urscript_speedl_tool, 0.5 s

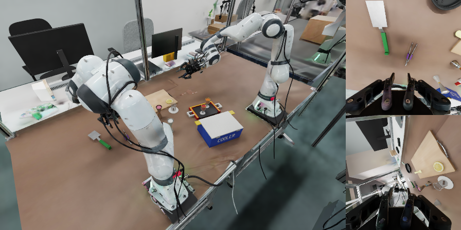R 48 695 1173, -91 26 -31, 34 91 -25, 45. L -369 794 726, 36 89 -28, 59 1 81, 40. Camera 964, 0 70 72, 100 0 0

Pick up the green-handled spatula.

speedl(in_tool([0.000, 0.000, 0.000, 0.00, 0.00, 0.00]), a=5) # right
rq_move(120) # right
speedl(in_tool([0.036, -0.094, 0.044, 0.00, 0.01, -0.02]), a=5) # left
rq_move(135) # left
